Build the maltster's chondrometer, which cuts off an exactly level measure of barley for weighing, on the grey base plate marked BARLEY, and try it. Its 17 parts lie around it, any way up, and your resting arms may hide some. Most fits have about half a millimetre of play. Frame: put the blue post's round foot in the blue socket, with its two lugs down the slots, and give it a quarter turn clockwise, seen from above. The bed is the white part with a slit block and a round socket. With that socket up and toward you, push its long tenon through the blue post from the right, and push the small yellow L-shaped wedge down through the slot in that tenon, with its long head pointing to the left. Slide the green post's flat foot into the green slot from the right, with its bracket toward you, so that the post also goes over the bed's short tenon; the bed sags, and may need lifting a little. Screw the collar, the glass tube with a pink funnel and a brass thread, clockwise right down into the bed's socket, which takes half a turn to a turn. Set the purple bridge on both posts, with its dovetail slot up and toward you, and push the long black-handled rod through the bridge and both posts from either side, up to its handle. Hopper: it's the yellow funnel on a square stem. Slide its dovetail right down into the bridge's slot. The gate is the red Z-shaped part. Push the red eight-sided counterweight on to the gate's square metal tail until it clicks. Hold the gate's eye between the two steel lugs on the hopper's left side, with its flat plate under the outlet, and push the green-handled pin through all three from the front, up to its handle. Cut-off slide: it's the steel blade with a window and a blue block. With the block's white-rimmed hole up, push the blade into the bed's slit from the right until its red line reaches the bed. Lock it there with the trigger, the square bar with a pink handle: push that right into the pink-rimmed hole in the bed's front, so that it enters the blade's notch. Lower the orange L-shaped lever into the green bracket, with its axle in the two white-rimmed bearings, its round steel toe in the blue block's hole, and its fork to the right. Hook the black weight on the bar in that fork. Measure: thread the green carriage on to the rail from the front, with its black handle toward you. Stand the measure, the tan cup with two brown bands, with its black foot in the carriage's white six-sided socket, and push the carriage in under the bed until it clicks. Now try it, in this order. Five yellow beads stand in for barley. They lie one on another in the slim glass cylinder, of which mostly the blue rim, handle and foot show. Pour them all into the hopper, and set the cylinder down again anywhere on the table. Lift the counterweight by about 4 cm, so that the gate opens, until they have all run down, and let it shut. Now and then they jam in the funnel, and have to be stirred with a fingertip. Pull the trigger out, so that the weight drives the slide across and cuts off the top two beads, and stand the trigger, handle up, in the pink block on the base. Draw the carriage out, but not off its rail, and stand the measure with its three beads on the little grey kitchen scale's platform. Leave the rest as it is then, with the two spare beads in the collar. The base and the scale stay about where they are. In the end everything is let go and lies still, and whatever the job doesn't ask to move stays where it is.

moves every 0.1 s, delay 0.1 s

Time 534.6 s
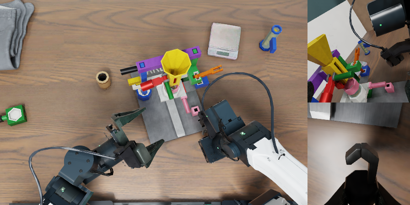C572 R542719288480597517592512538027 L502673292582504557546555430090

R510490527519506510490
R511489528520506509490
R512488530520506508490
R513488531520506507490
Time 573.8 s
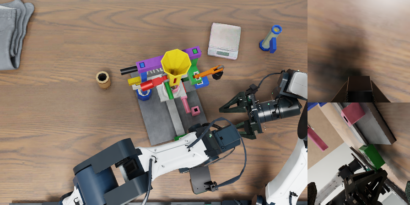C572 R553713305408536486538578451091 L529729279500600502404501473018

L499500505
L499500505
L500500504
L500500503
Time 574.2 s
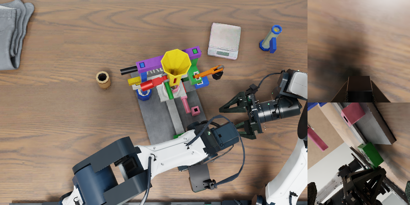C572 R553713305408536486538578451091 L528729280500600501404501473018

L500500503
L500500502
L500500502
L500500502
L500500502
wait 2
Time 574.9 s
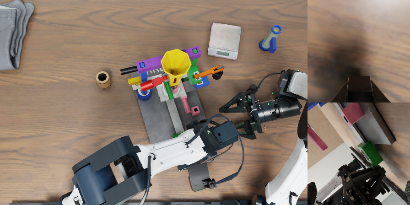C572 R553713305408537486538578451091 L528729280500600501404501473018

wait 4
L501500502502499501490
L500499503
L499499505
L499498507
L498498510
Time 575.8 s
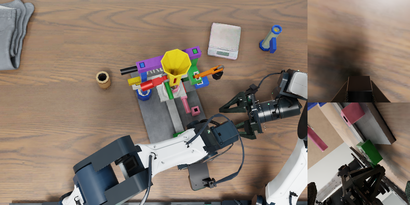C572 R553713305408537486538578451091 L528729281500600502404500473018

L498498511
L498498511
L498498511
L498498510
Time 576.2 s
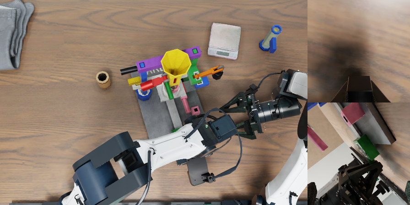C572 R553713305408537486538578451091 L527729285500600503404501472018

L498498509
L498498509
L497498510
L497498510
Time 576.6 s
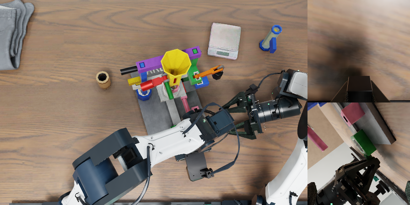C572 R553713305408537486538578451091 L526729287500600502404501472018

L497498510
L498499508
L498499509
L498499509
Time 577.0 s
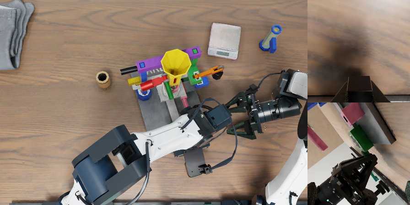C572 R553713305408537486538578451091 L526729290500600502404501472018

L498499509
L499499506
L499499504
L500499502
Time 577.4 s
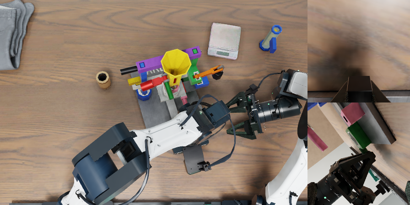C572 R553713305408537486538578451091 L525729291500600502404501472018

L500499502
L500499502
L500499502
L500499502
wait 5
L500499501501500500514
L500499501501500500514
L500499500501500500511
L500501494
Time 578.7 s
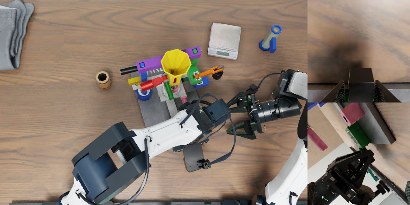C572 R553713305408537486538578451091 L525728294499600506404500472030

L501501492497500499500
L501501492497500499500
L502496492497500499500
L502489492497500499500
L502473493
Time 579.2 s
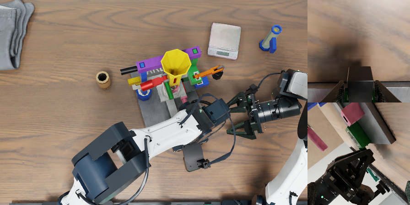C572 R553713305408537486538578451091 L523728293496600504404498472030

L506457495499500497500
L508461497500500495500
L509473498501500494500
L507487497501500496500
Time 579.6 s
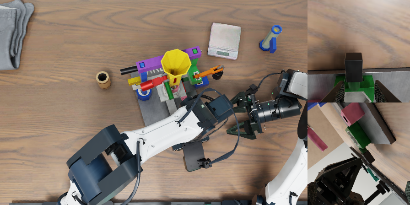C572 R553713305408537486538578451091 L524719293498600504404499472030

L505493496
L505493496
L505493496
L505493497
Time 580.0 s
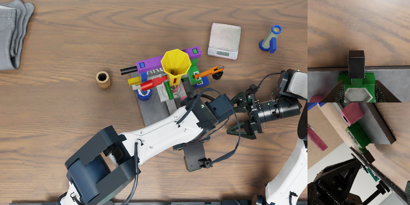C572 R553713305408537486538578451091 L524719292497600504404499473030

L504494499
L503495500
L501498500
hold
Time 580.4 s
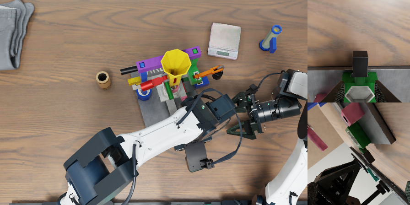C572 R553713305408537486538578451091 L525717292500600504404501472030

hold
hold
L489498499499495493540
L478495498498490487540
L464493496496486484530
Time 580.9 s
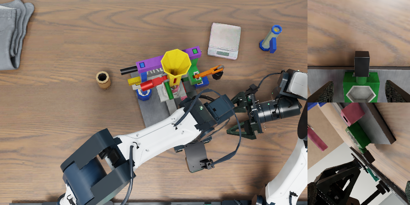C572 R553713305408537486538578451091 L522715292510599505406511468073

L458494496494483484512
L457496496493482485505
L458497496492482486500
L459496500492481487500
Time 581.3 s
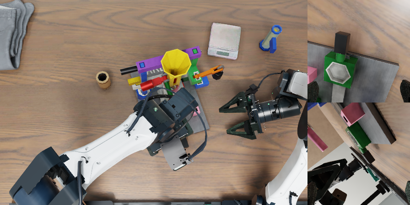C572 R553713305408537486538578451091 L510710292525597506416525452081

L461497502492480488500
L463498505492480489500
L464500507492479489500
L465502509492479490500
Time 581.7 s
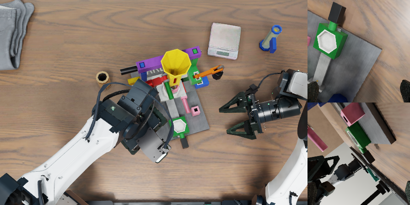C572 R553713305408537486538578451091 L497705296537593510434533433081

L466503509491479490500
L468504512491479490500
L468506513490479490500
L468508515489479490500
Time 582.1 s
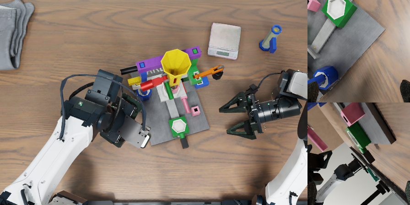C572 R553713305408537486538578451091 L486703303543589517457537418081

L468510517489479490500
L470512520488480489500
L472513524488481488500
L482509520491487490500
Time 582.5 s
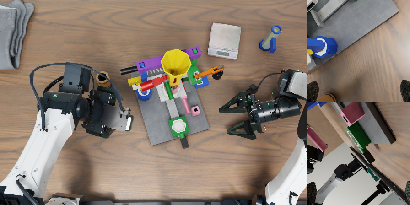C572 R553713305408537486538578451091 L473705310548586520484531406081

L483507523492488490500
L480507528492487489500
L480509527492488490500
L480511526491489489500
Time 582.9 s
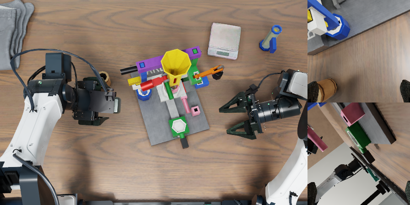C572 R553713305408537486538578451091 L467705318552583522498527404081

L479511529490489488500
L479512528491489489500
L479513528490489488500
L481513526490490488500
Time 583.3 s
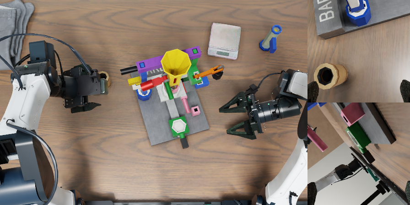C572 R553713305408537486538578451091 L460707327557579522511519403081

L483512524491492489500
L486513520492493489500
L488512518493494490500
L489513516493494491500
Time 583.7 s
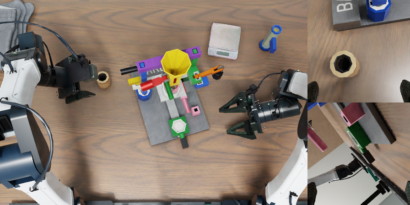C572 R553713305408537486538578451091 L455708335562575522520512403081

L492512510494496493500
L495513508494497494500
L497514507495497494500
L497516507495497495500
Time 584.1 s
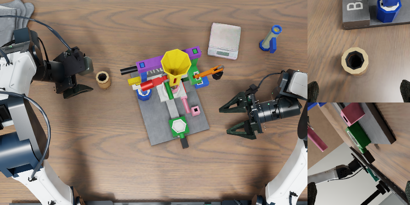C572 R553713305408537486538578451091 L454709338565573521523508403081

L499517505495497495500
L501517504496498496500
L503517503496499497500
L503517503497499497500
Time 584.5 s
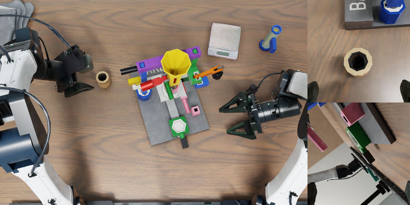C572 R553713305408537486538578451091 L454710339566572521525505403081

L501516502497499497500
L502515500497499497500
L502515499496500497500
L502515498496500497500
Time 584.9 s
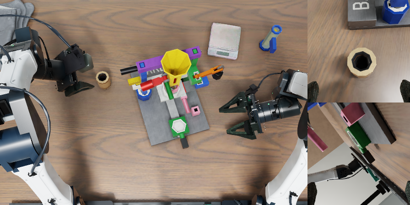C572 R553713305408537486538578451091 L454710340566572522526506404081

L502515498496500498500
L502514498496500498500
L502512498497500498500
L501507499
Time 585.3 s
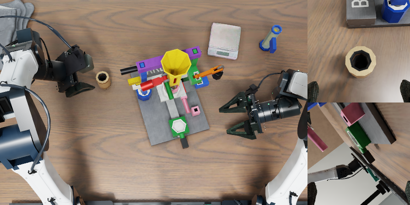C572 R553713305408537486538578451091 L454714340567572520526503403081

L501503499
L501502499
L500502499
L500502498
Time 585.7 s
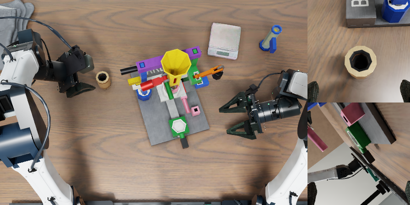C572 R553713305408537486538578451091 L454714340567571520526502403081

L500502498
L500501498
L500502498
L500502498
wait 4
L501498501500504506500
L502496502500508512500
L502495505502512518500
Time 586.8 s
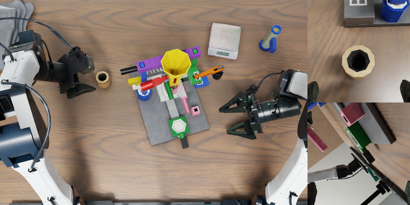C572 R553713305408537486538578451091 L456714339565574515522501402081

L498493509504515521500
L495495508504515522500
L494498508504516523500
L495500508503516523500
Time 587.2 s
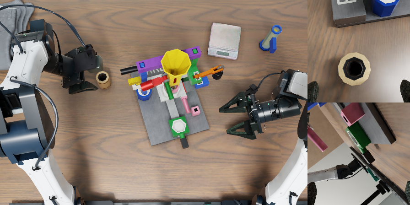C572 R553713305408537486538578451091 L458713340553584507506504400081

L495500508502517523500
L495501508502517522500
L495502509502517521500
L493501508503512516500
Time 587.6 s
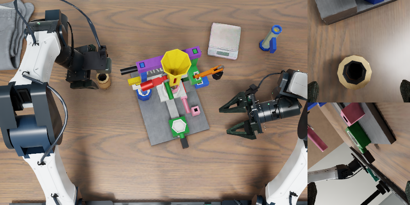C572 R553713305408537486538578451091 L459714341540592499491503400081

L493501507503511515500
L494501507502510514500
L496500507502510512500
L496499506502507509500
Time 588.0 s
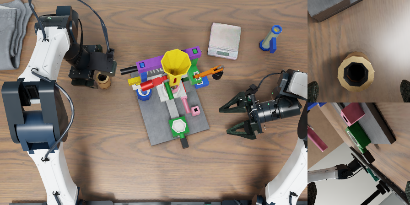C572 R553713305408537486538578451091 L460715341530595496481502402081

L493497506502504507500
L493495506502502506500
L494495506502502505500
L494495505502502504500
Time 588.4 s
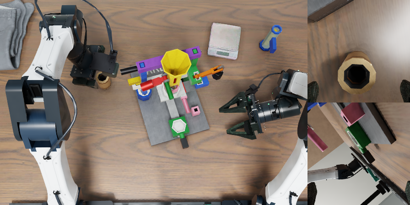C572 R553713305408537486538578451091 L459716342527596495479501402081

L496496504502502503500
L497498502
L499499501
hold
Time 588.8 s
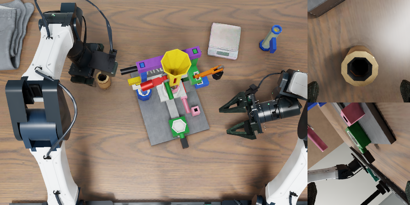C572 R553713305408537486538578451091 L458715343524597496477502403081

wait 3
L503508500
L505517499500502499500
L507524497
L506528492496502499500
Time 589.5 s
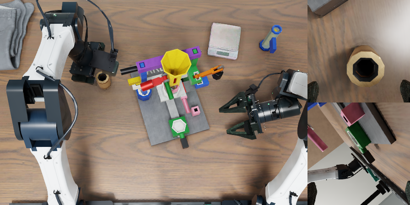C572 R553713305408537486538578451091 L459717344524597499475505403081

L505523490496501499500
L504519491497501499500
L504517492
L504516492
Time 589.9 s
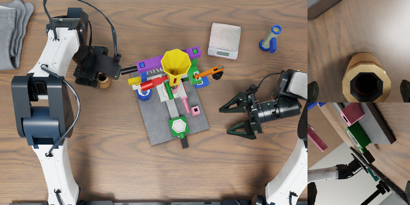C572 R553713305408537486538578451091 L461722344524597497474503404081

L503517492497499499500
L503517491497499499500
L503516491497499499500
L503514491497499499500
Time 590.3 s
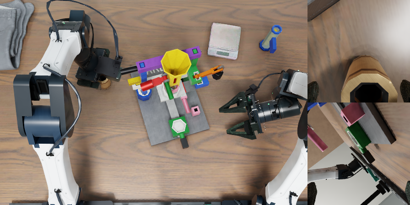C572 R553713305408537486538578451091 L461725344524597497473504404081

L503513492497499499500
L502512492497499499500
L502510492497499499500
L502509492497498499500
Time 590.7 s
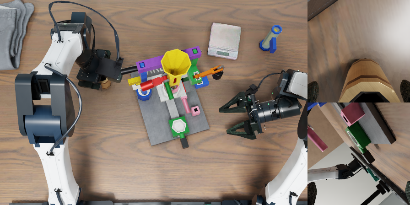C572 R553713305408537486538578451091 L462726343524597497473503404081

L501508492497498499500
L501508492497498499500
L501508492497499499500
L501506494
L501503497
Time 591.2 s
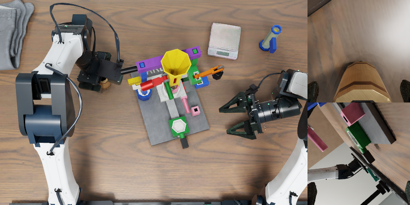C572 R553713305408537486538578451091 L462727342524597495473502404081

L501502499
hold
hold
hold
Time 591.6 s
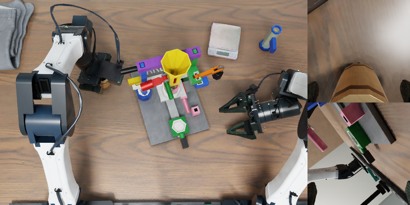C572 R553713305408537486538578451091 L462728342524597495474501403081

hold
hold
L500500500500500500460
L500500500500500500460
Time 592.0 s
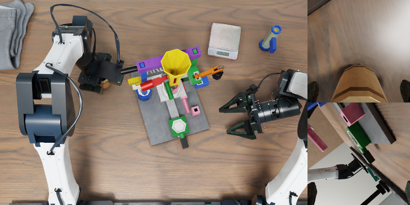C572 R553713305408537486538578451091 L462728342525597495474501403060

L500500500500500500460
L500500500500500500460
L500500500500500501461
L500500500500500501461
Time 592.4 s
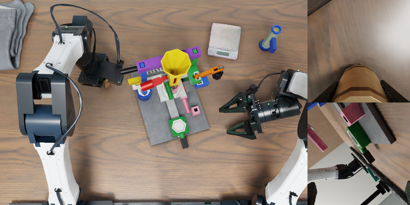C572 R553713305408537486539578451091 L462728342525597495474501403040

L500500500500500501461
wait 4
L496488498501498501490
L493475497502496501490
L488472492505492501490
L483468488508488502490
L481468486513483502490
